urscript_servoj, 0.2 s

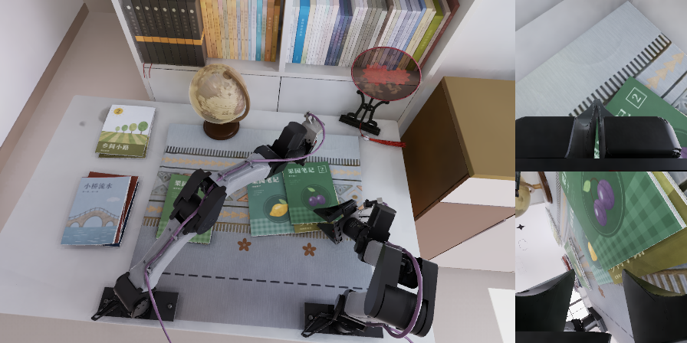R joints -18 83 18 18 -44 52, 281 -222 53, 67 52 -52, -40 -34 -85, 60. L joints -42 149 124 -5 0 -1, 514 -179 70, 65 -59 -49, -66 -75 2, 0. Camera -100 -35 966, 50 2 -87, 7 -100 2
servoj([-0.3062, 1.4484, 0.3184, 0.3061, -0.7711, 0.9032]) # right
rq_move(80) # right
servoj([-0.7266, 2.5931, 2.1671, -0.0800, 0.0062, -0.0102]) # left
rq_move(255) # left

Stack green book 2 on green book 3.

servoj([-0.2857, 1.5168, 0.3170, 0.3458, -0.7674, 0.9213]) # right
